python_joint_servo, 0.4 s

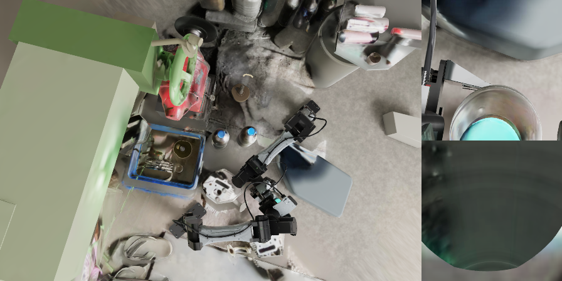R joints 91 120 83 -23 -77 -59, -174 34 146, -98 9 -20, 9 100 -1, 76. L joints -125 98 106 -69 -23 -32, -180 35 275, 6 -59 -80, -100 -5 -4, 70. Camera 70 182 1502, 10 -9 -99, -66 -75 0
right.servo_j([1.595, 2.101, 1.446, -0.407, -1.343, -1.037])
right.gripper.move(0.076)
left.servo_j([-2.188, 1.709, 1.853, -1.206, -0.406, -0.554])
left.gripper.move(0.070)

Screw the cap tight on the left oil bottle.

right.gripper.move(0.035)
left.servo_j([-2.198, 1.695, 1.855, -1.202, -0.461, -0.639])
